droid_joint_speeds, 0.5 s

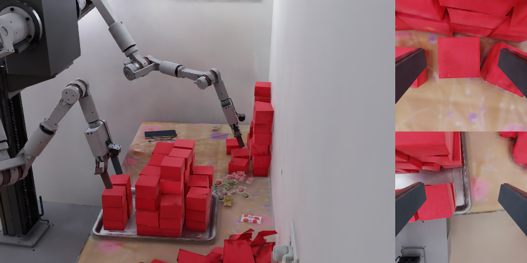R joints 113 -72 -81 -117 21 127 2, 389 -407 208, 25 1 -97, -3 -100 -2, 78. L joints -127 -104 122 -53 6 78 -50, 720 179 93, 34 9 -94, 25 -97 0, 77. Camera 886 -1699 990, -17 90 -41, 98 18 0

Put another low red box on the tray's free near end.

[0.00, 0.00, 0.00, 0.00, 0.00, 0.00, 0.00, 0.00, 0.02, 0.04, 0.07, 0.08, -0.05, -0.11, -0.07, 0.00]
